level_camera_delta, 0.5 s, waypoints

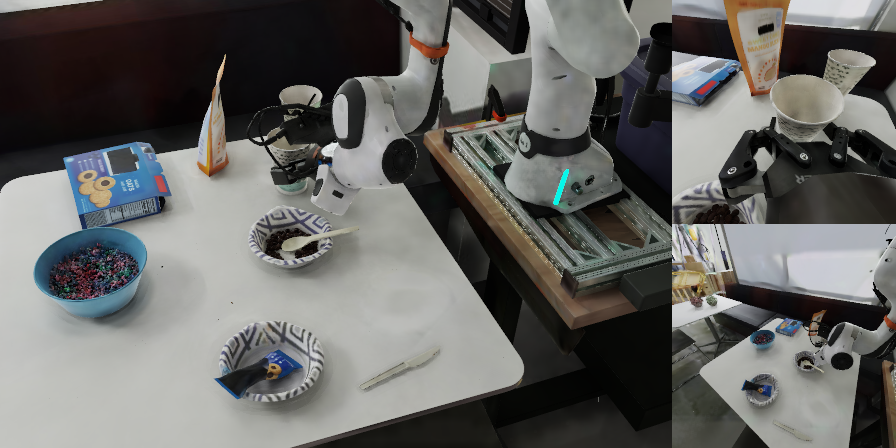R -79 799 1139, -54 50 68, 78 0 62, 80. Camera 852, 1 64 77, 100 -1 0

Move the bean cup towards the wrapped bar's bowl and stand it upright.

R500471500
